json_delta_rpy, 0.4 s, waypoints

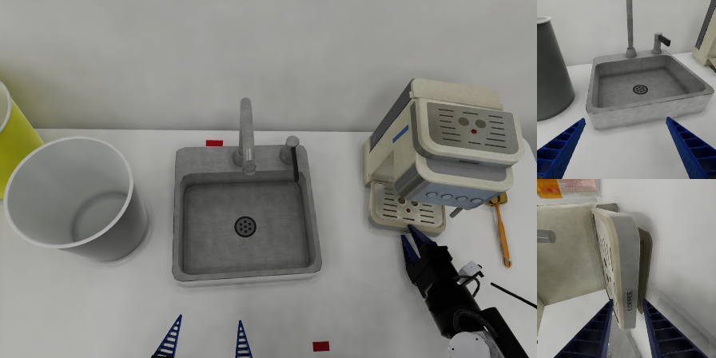R 375 -218 37, 93 4 -37, -37 7 -93, 39. L 192 234 142, 96 -11 -25, -13 -99 -4, 103. Camera 158 192 827, 41 -10 -91, -4 -100 9

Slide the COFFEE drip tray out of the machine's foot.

{"right": {"position": {"x": 11.0, "y": -2.7, "z": -1.9}, "grip": 0.36}}
